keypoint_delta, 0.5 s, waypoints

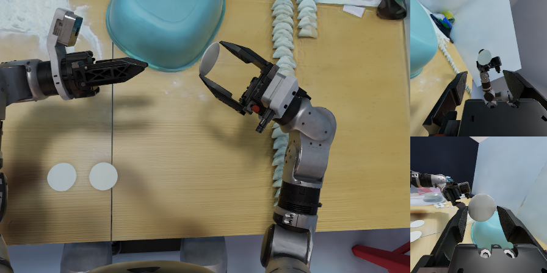R 93 508 171, -86 -13 49, 51 -19 84, 50. L -16 523 169, 98 -13 14, -7 -92 -39, 65. Camera 703, 15 98 13, 99 -15 0

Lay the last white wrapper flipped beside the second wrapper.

R475497528499485472482477468 L512494510483468510503478503
